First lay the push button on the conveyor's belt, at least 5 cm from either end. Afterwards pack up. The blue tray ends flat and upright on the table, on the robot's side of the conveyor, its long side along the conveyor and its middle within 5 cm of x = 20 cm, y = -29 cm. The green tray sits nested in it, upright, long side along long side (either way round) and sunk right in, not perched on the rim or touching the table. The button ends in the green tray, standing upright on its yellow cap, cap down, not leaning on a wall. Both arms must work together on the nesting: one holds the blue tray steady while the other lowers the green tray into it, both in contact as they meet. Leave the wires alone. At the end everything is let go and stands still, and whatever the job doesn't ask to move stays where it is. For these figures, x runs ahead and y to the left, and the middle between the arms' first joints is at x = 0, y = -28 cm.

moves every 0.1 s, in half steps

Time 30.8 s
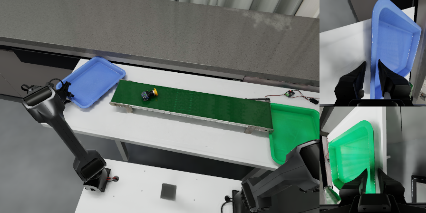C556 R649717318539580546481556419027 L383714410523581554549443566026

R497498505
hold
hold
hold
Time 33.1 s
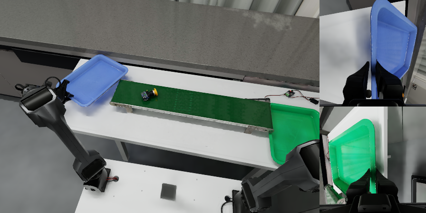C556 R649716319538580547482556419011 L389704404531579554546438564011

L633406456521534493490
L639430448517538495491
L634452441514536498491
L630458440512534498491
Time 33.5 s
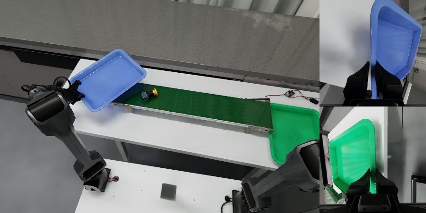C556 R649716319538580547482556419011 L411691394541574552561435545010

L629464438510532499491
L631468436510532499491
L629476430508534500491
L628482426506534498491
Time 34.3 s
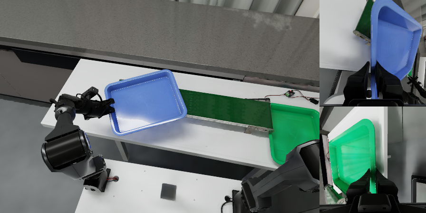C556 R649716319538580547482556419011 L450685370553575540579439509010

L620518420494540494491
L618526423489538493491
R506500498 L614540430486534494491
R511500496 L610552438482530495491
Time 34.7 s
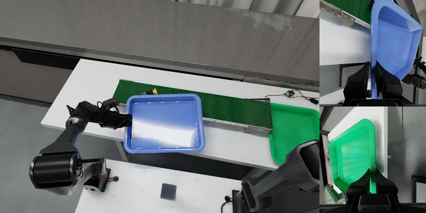C556 R649716319538580547482556419011 L467689358560576525580440490010

R525498494 L604568450479524500491
R535498491 L601580460476520503491
R532498490 L583584476475510506491
R526498490 L567582485476504510491
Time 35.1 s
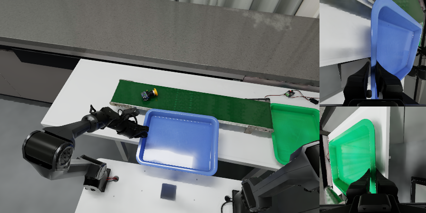C556 R653716319537580548484556419011 L483699350561578509578441479010

R516498491 L544564494482500508491
R510498493 L530548497485500507491
R506498494 L519526500489498504491
R506498494 L513514500490498501491
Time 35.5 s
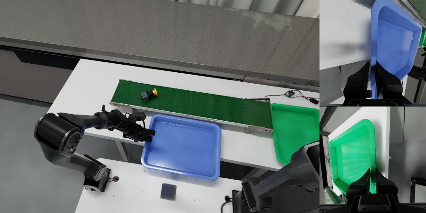C556 R654716318537580548484556419011 L488707349558582504581444481010

R506500494 L511508501492498500491
R506500494 L509506501491498499491
R505500494 L509506501491498499491
R503500495 L509506501491498499491
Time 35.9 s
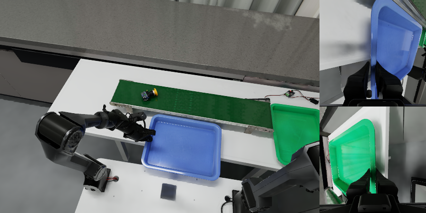C556 R654716318537580548484556419011 L488708349557582504581444482010

R503500497 L509504501494498500491
L506502498
L503500497
L501500496
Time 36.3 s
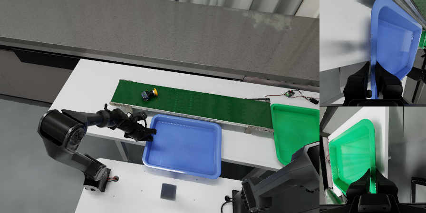C556 R654716318537580548483556419011 L489708349557582503581444484010

L501500496
hold
hold
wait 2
R504484501503500501491 L501506502
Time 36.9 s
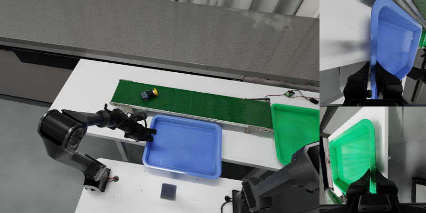C556 R655716318537580548482557419011 L489708349557582502581444484010

R511470501507498502491 L501510504
R513432507518490503491 L502516508
R507396517526478502491 L502522512501502497491
R473388527525464500491 L501524516
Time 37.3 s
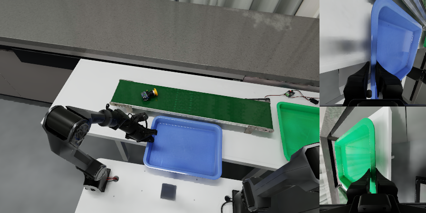C556 R658707318535576555483563424010 L490711349558581500580443485010

R437396534523454499491 L502524518
R403426539514448498491 L498518515
R387448542509446495491 L498514513
R377468543504448492491 L497506509
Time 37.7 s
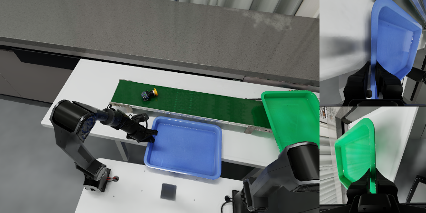C556 R646695322520571567503568427010 L491714351559581500580442484010

R370482545503446491491 L496502508
R367492550501446491491 L495500506
R366498555504446492491 L495500506
R368502554505446494491 L497500505503502501517
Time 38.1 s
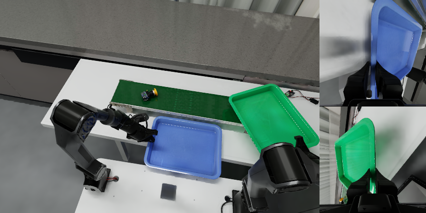C556 R627694329506571570527566430010 L491714351559581500580442484011

R368504552503446497491 L497500505503502501517
R369506550503446497491 L497500503503502501513
R370508545504448499491 L496504499
R371510536504448501491 L493502498499504496500
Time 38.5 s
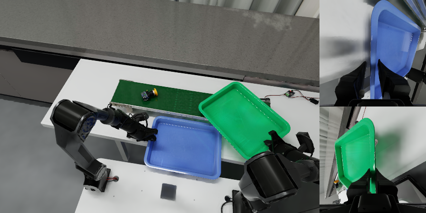C556 R607694337489572569549564441010 L491714352559581501580442484025

R373508530504450501491 L491498497494506489500
R376506518504450501491 L490494495490508480500
R377504507505450503491 L491490492486510475500
R379504496504450505491 L493488490483512472500
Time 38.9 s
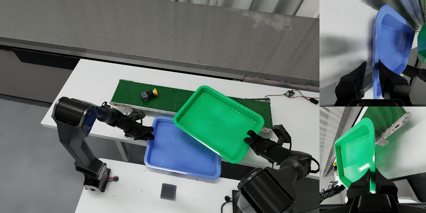C556 R590695339474571565564563456010 L489713353565576497575436485025

R379504488502450506491 L493486490482512470500
R384508478500450506491 L494484489484514469500
R390514472496452508491 L493482490484514469500
R413524471492458507491 L497484490488512474500
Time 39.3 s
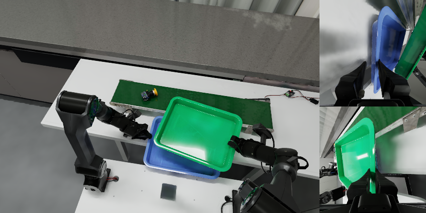C556 R572696336457572555575562478010 L486712354575564488563424488026

R435532472489466506491 L500486487489512478500
R460530481489478506491 L504488486493508485492
R479528488491486505491 L506488486494506489492
R487520493493492504491 L506488486495506491500
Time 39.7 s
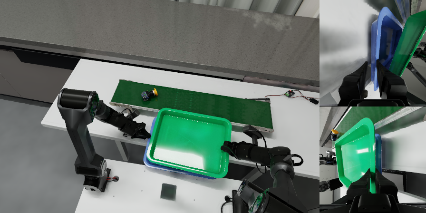C556 R566699334452574547579560487010 L486712354578560485559420488019

R488514495494496506491 L506490486496504493500
R489510497494498506491 L506490486496504493500
R488510495494498508491 L507492487496504495500
R488510495494498508491 L505494488497504497500
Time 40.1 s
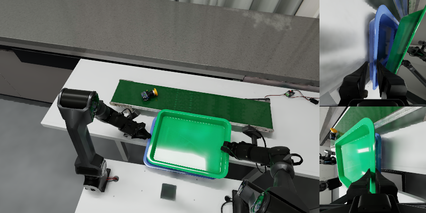C556 R566699334452574546579560487010 L486711353579559483557419488019

R488508495494498508491 L502498493
R489506497496498508491 L501500496
R494502500
R496500501
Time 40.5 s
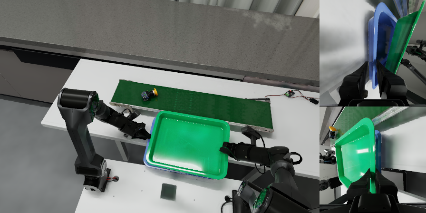C556 R565701333449574544578561486010 L487711353579558482557419488019

R496498501
R496498499
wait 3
L506500498
L510500497
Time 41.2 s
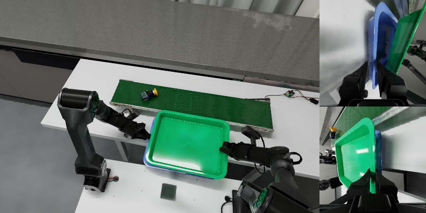C556 R565701333449574544578562486010 L487711353579558482557419488019

L510500497
L506500500
R498506507498500501491 L503500501500496500489
R496514514494498502491 L503500501500496500489
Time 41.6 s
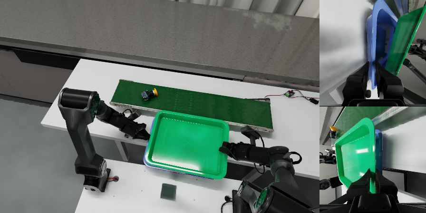C556 R565701333448574544577562487010 L487711352579558481556418488012

R494522521492496500491
R497526524493498498491 L501500504
R503518522 L501500504
R505516517
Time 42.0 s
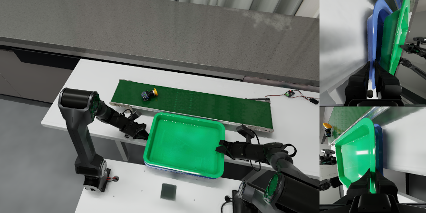C556 R563705335446575537576563483010 L488711352580558481556418488008

R504516513
R502518508503496497491
R503514503
R502512499
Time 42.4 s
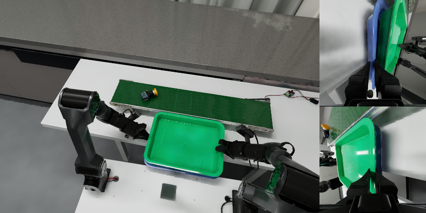C556 R563708337446575538576563483010 L488711352580557482556418488008

R499514498
R499514496
R499512496503498495491
R499510496503496495491
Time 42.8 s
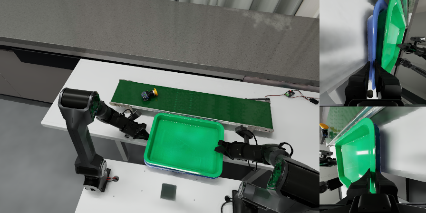C556 R563710337446575538576563483010 L488711352580558482556418488008

R499506496
R501504497
R503504497
R503504495
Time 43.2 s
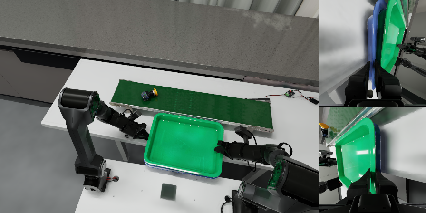C556 R562710337446575539576563484010 L488711352580558482557418488008

R503504495
R503504495
R501502496
R501502496
R501502496
R503502497
R503502497
R501502497
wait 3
